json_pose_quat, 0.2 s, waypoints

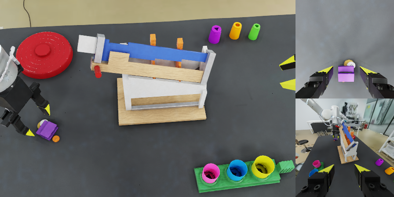R 595 -274 226, 19 77 -61, 97 -24 0, 46. L 616 336 37, -11 -22 -97, 87 -50 1, 66. Camera 182 68 842, 52 -3 -85, -7 -100 0
{"right": {"position": [0.595, -0.274, 0.226], "rotation": [0.273, -0.705, -0.553, -0.350], "gripper": 0.046}, "left": {"position": [0.616, 0.336, 0.037], "rotation": [0.067, 0.859, 0.496, -0.105], "gripper": 0.066}}

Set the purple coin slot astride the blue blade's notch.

{"right": {"position": [0.595, -0.275, 0.226], "rotation": [0.273, -0.706, -0.552, -0.350]}, "left": {"position": [0.614, 0.334, 0.023], "rotation": [0.066, 0.862, 0.490, -0.107]}}
